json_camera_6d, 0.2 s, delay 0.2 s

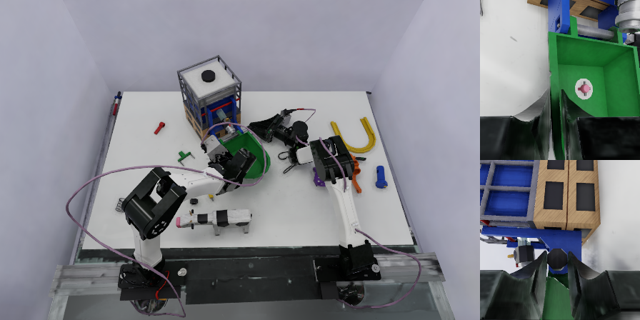R 55 -137 1161, -83 -51 24, -4 49 87, 22. L -47 4 1057, -25 -43 87, 78 -62 -8, 10. Camera 981, 2 -52 -86
{"right": {"position": [0.055, -0.137, 1.161], "rotation": [0.561, -0.710, 0.425, -0.044, 0.487, 0.872], "gripper": 0.022}, "left": {"position": [-0.047, 0.004, 1.057], "rotation": [-0.568, -0.658, -0.494, 0.784, -0.615, -0.083], "gripper": 0.010}}

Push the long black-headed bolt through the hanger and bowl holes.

{"right": {"position": [0.059, -0.137, 1.162], "rotation": [0.583, -0.691, 0.428, -0.029, 0.508, 0.861], "gripper": 0.000}, "left": {"position": [-0.051, 0.003, 1.058], "rotation": [-0.562, -0.660, -0.499, 0.787, -0.611, -0.078], "gripper": 0.000}}
